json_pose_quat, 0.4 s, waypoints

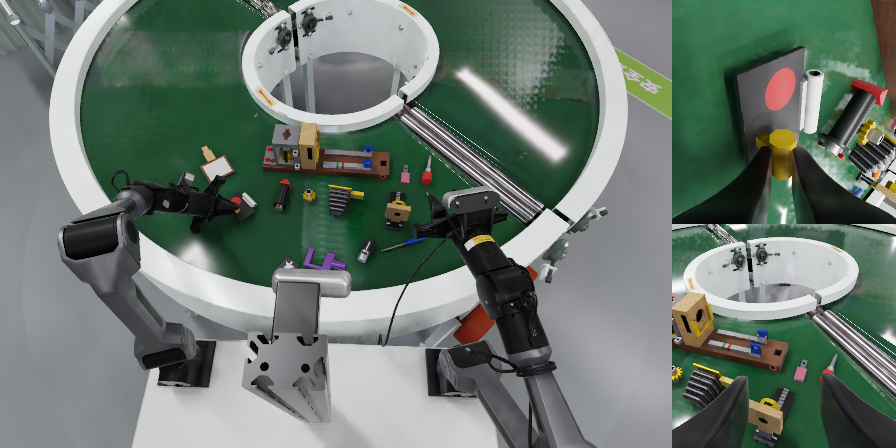R 253 -227 291, 91 23 -36, 25 -97 2, 42. L 360 240 41, 30 -66 -69, 51 -50 70, 13. Camera -145 -39 921, 47 1 -88, 4 -100 1
{"right": {"position": [0.253, -0.227, 0.291], "rotation": [0.063, -0.817, -0.109, -0.563], "gripper": 0.042}, "left": {"position": [0.360, 0.240, 0.041], "rotation": [0.392, 0.864, 0.313, 0.034], "gripper": 0.013}}

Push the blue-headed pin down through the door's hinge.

{"right": {"rotation": [0.062, -0.817, -0.109, -0.563], "gripper": 0.043}, "left": {"position": [0.362, 0.239, 0.051], "rotation": [0.401, 0.863, 0.303, 0.039], "gripper": 0.000}}
